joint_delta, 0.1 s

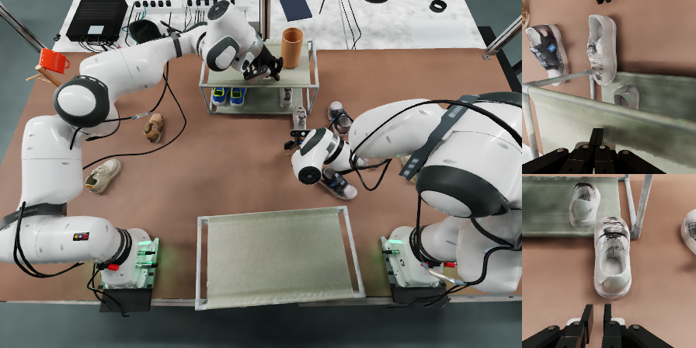R joints 67 29 -17 -127 -98 151 146, 446 -137 33, 73 -3 -68, -1 -100 3, 16. L joints 2 69 -68 -70 52 132 125, 641 -42 204, 11 -51 -85, 6 86 -51, 0. Camera -50 18 932, 35 1 -94, -1 -100 -1

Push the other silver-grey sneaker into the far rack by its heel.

R483485508474460508546501 L496506505503502500502500
